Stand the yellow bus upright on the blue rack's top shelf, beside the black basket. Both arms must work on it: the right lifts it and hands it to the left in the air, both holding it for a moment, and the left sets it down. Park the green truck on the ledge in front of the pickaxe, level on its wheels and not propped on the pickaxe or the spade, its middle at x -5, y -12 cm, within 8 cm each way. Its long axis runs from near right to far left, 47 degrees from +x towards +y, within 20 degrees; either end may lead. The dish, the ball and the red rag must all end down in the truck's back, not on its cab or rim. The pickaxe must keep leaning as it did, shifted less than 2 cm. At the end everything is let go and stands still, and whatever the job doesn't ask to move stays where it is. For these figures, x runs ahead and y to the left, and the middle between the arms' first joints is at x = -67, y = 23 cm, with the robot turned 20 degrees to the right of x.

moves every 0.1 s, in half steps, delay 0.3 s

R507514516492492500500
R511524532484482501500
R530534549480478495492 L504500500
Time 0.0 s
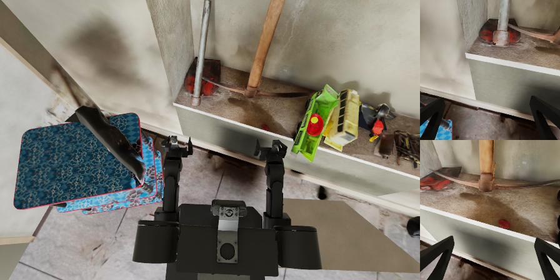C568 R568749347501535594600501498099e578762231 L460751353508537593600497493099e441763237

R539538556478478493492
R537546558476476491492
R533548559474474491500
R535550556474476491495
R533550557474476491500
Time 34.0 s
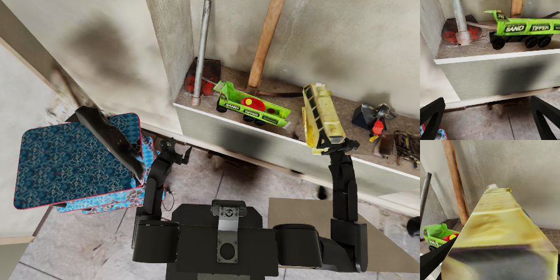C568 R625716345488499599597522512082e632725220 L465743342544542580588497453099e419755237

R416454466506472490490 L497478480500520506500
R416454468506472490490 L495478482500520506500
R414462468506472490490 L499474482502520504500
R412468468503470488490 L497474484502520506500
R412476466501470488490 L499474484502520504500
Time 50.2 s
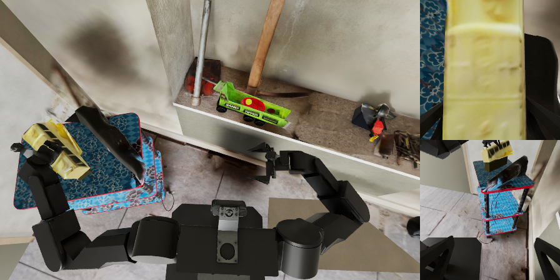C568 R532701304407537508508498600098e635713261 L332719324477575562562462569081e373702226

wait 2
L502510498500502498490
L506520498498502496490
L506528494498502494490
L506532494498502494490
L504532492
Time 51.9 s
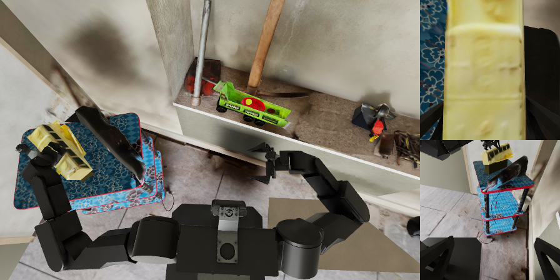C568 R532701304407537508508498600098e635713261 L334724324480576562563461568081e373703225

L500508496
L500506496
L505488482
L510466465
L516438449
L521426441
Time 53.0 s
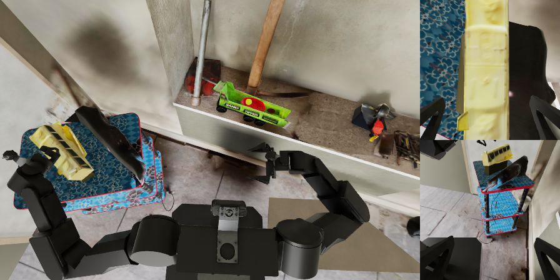C568 R532701304407537508508498600098e635713261 L338709312482577562563461567099e374703218

hold
hold
hold
hold
hold
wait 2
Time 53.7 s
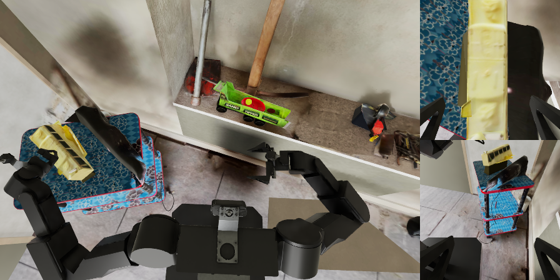C568 R532701304407537508508498600098e635713261 L339707309481576562562460567099e375701215

hold
hold
hold
hold
hold
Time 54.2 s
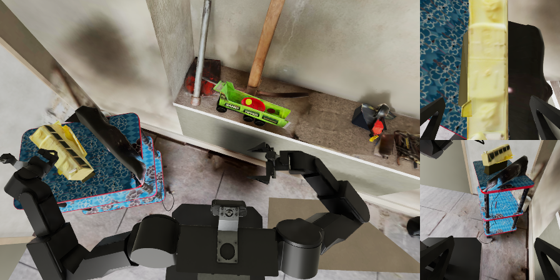C568 R532701304407537508508498600098e635713261 L339707309481576562562461568099e375701214

hold
hold
hold
hold
hold
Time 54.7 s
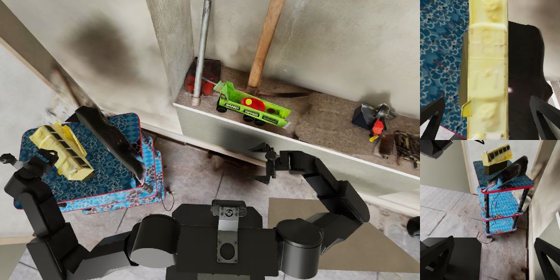C568 R532701304407537508508498600098e635713261 L339707309481576562562461568099e375701214

done
